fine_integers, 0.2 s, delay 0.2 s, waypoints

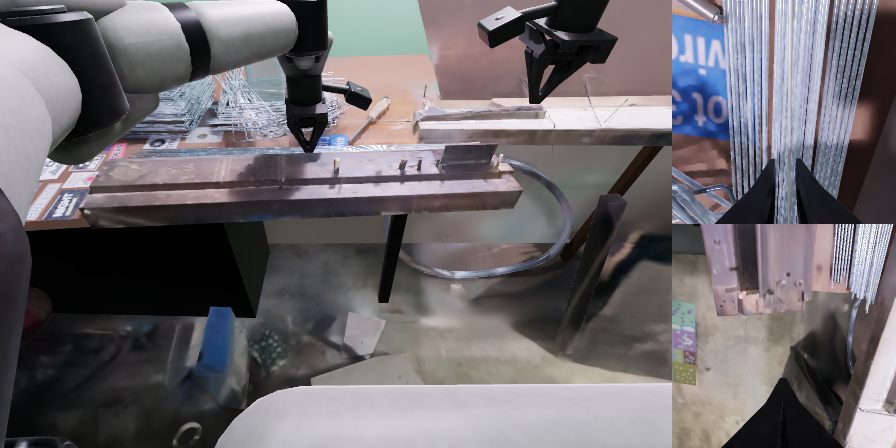R 526 -235 154, 0 0 -100, 100 5 0, 0. L 595 106 28, 1 0 -100, -99 -11 -1, 12. Base. Camera 64 59 369, 70 -1 -72, -1 -100 0
52585,-23472,15359,21668,22738,-36,0,59547,10551,2819,-23413,20914,-91,1200,0,0,0

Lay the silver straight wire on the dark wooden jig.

52669,-23502,15401,21698,22595,156,0,59554,10497,2695,-23503,20854,105,1166,-83,0,-1
